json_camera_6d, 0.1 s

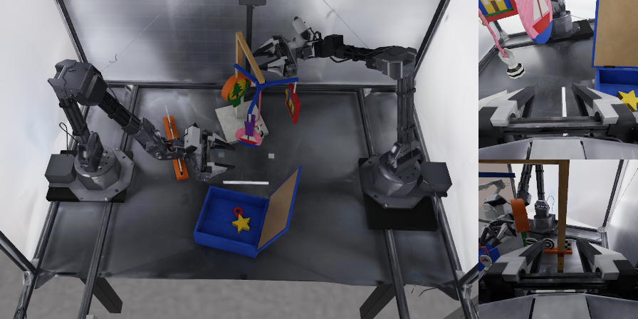R 62 -314 1367, -95 24 -19, -30 -81 51, 50. L -24 -6 1294, 96 11 26, 1 91 -41, 54. Camera 1206, 0 -57 -82
{"right": {"position": [0.062, -0.314, 1.367], "rotation": [0.028, -0.539, -0.842, -0.304, -0.807, 0.506], "gripper": 0.050}, "left": {"position": [-0.024, -0.006, 1.294], "rotation": [0.286, -0.396, -0.873, 0.009, 0.912, -0.411], "gripper": 0.054}}

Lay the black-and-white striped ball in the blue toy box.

{"right": {"position": [0.062, -0.314, 1.367], "rotation": [0.028, -0.539, -0.842, -0.304, -0.807, 0.506], "gripper": 0.050}, "left": {"position": [-0.019, -0.054, 1.340], "rotation": [0.147, -0.584, -0.799, 0.270, 0.800, -0.535], "gripper": 0.054}}
